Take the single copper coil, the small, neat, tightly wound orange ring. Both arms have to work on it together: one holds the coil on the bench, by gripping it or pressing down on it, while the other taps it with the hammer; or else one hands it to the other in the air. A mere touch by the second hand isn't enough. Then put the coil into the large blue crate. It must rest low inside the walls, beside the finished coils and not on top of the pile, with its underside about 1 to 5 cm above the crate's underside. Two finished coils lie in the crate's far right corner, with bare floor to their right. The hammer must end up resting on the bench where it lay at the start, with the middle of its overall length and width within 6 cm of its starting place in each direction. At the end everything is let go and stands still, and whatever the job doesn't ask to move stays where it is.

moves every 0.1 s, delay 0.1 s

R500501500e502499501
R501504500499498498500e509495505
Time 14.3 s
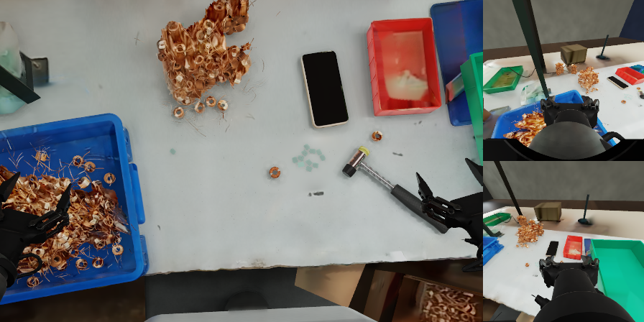C581 R584756288477560577596501527090e604683142 L416751283518558580598501478090e422708138

R502508500497496497500e519490510
R503511500496494495500e529484517
R504514501495492494500e537480524
R502517502494489493500e542477532
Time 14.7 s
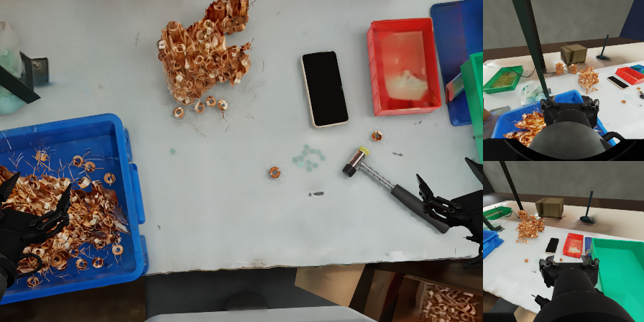C581 R585760288476565572594498534090e613678148 L416751283518558580598501478090e422708138

R500519504493487492500e546475541
R496521507493486492500e548474550
R491523509493485492500e547475559
R485525510493483492500e544477567
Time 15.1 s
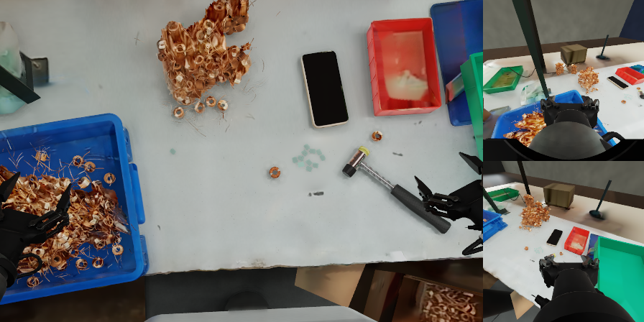C581 R585768291472574561586491550090e629669166 L416751283518558580598501478090e422708138

R477526512494482493500e539482575
R470528513494482494500e532487581
R461530511494482496500e525493585
R453531509495481497500e516500586
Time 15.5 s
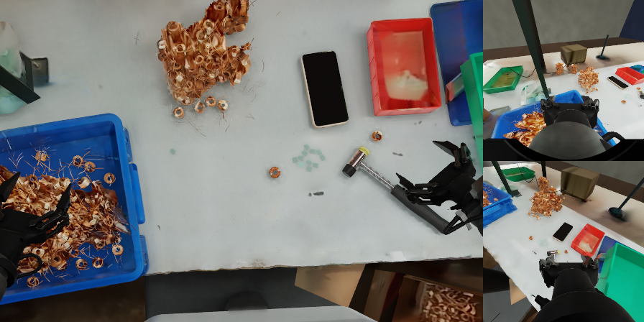C581 R575778295466581548572489569090e641664195 L416751283518558580598501478090e422708138

R446532506496481499500e508507585
R440531503496482500500e500513582
R436531498496484501500e493519578
R434528494496485502500e487522571
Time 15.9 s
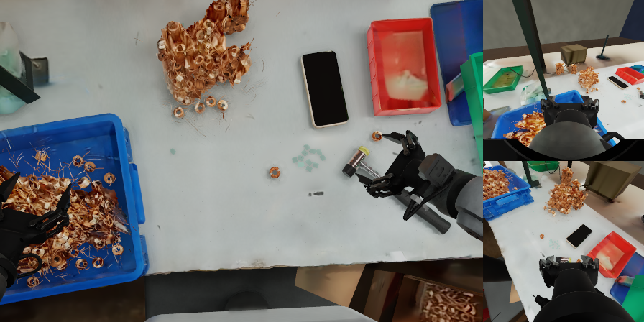C581 R553790297457583535554492584090e642667226 L416751283518558580598501478090e422708138

R436524491496486503500e483523562
R439520490497488503500e481524553
R444517488498490504500e481523544
R453513487498492504500e482520534
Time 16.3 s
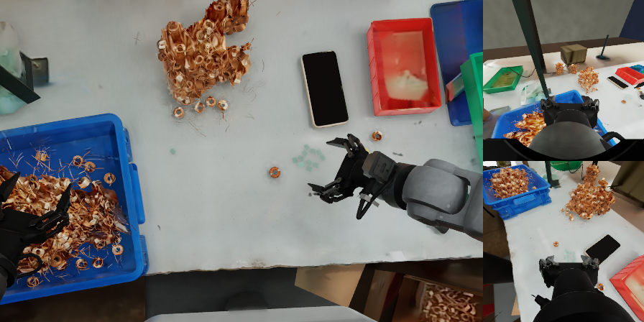C581 R530798293449582524540498592090e635675246 L416751283518558580598501478090e422708138

R465509489498494502500e486515524
R478505494499497501500e491510514
R490502498e496505506
R498501499
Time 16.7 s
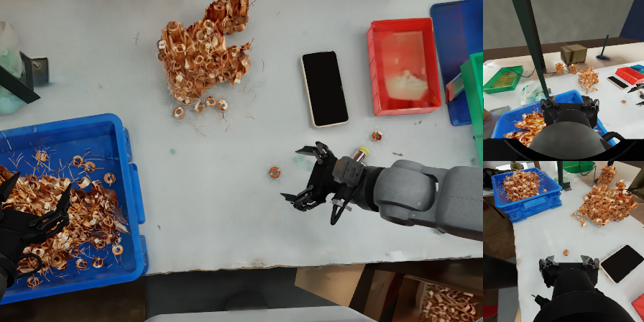C581 R521801290446582520535500594090e631680254 L416751283518558580598501478090e422708138

hold
hold
hold
R494507502500500500460
R490513504500500500460
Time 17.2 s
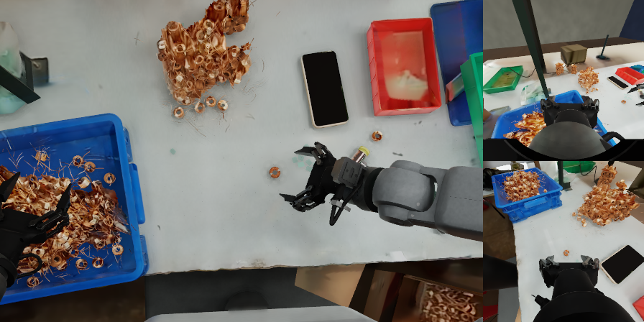C581 R521802290446582520536500593080e630681255 L416751283518558580598501478090e422708138

R489511502500499501465
R491509501500499501484
R493509502500500500494
R493508502
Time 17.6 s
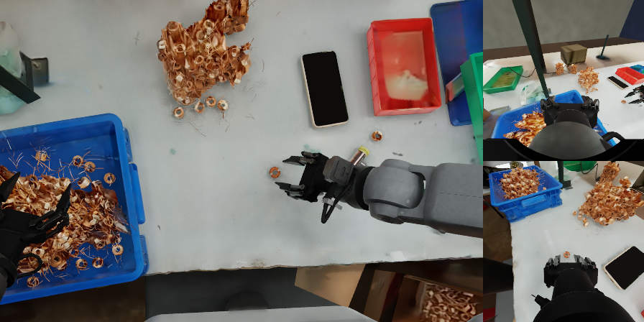C581 R517806291446582520535500594046e627684258 L416751283518558580598501478090e422708138

R494507501
R495506501
R497504501
R497504500
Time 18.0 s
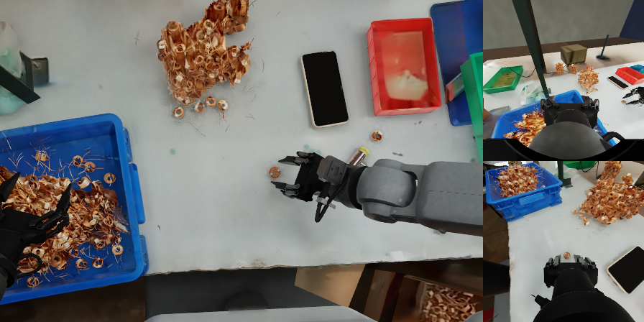C581 R516808291446582520535500594046e626686260 L416751283518558580598501478090e422708138

R497505501
R497506501
R498503501
hold
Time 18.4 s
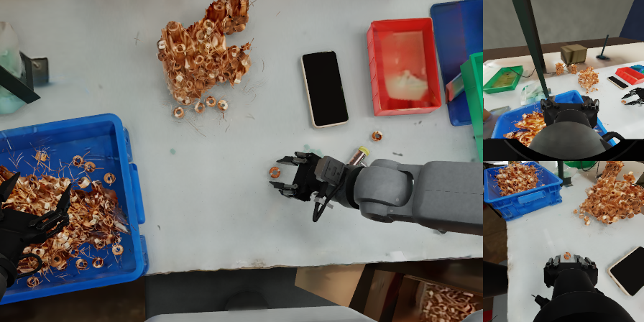C581 R515810292446582520535500594046e625687261 L416751283518558580598501478090e422708138

hold
hold
hold
R499500500500500500460 L500500500500500500460
R499500500500500500460 L500500500500500500460
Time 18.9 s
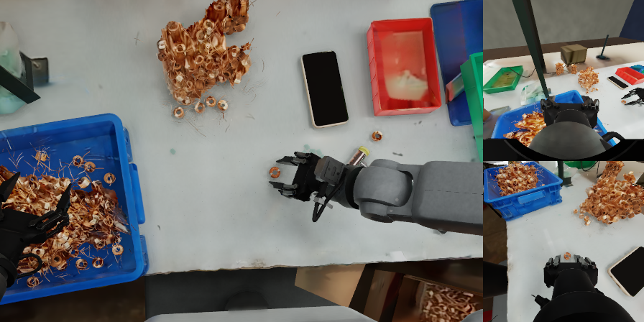C581 R515810292446582520535500594034e624687261 L416751283518558580598501478080e422708138

R500500500500500500467 L500500500500500500469
R500500500500500500479 L500500500500500500488
R500500500500500500479
R500500500500500500479
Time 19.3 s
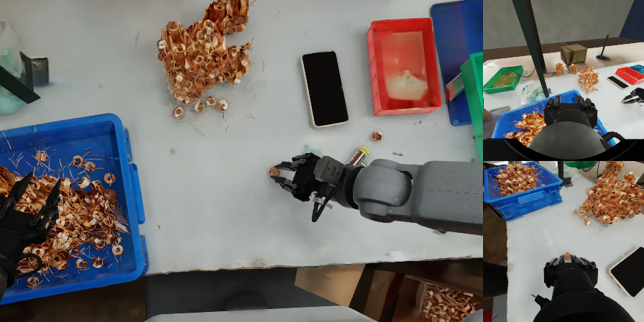C581 R515810292446582520535500594022e625687261 L416751283518558580598501478050e422708138

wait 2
R500496500496500503490 L504500500501501499500
R499492500493501506490 L508500500502502499500
R498483505488503509490 L514501499503503498500
R495477504483504512490 L519500499504505497500e496488494
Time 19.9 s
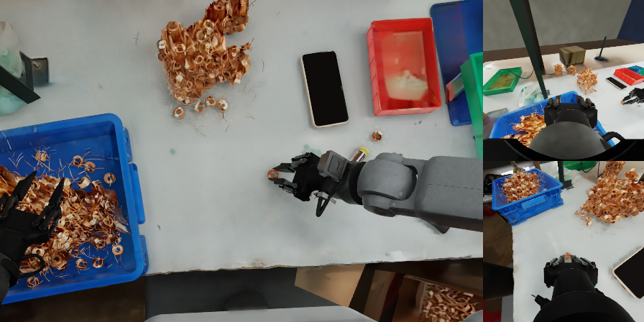C581 R513807289439579510535515592022e625686261 L420751283521555581597500475050e422707137

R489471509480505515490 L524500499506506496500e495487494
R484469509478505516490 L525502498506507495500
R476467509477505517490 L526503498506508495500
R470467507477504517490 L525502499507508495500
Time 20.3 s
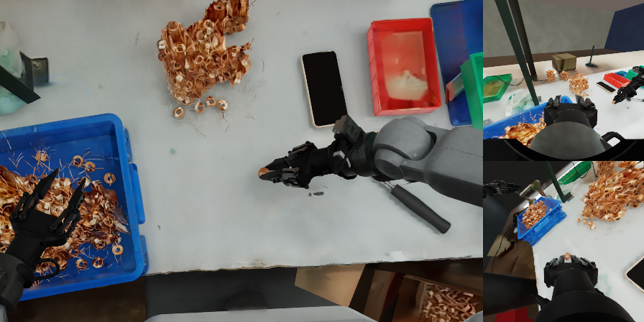C581 R506794290423563490533553578022e624685262 L430750284533545583594498465050e422704136

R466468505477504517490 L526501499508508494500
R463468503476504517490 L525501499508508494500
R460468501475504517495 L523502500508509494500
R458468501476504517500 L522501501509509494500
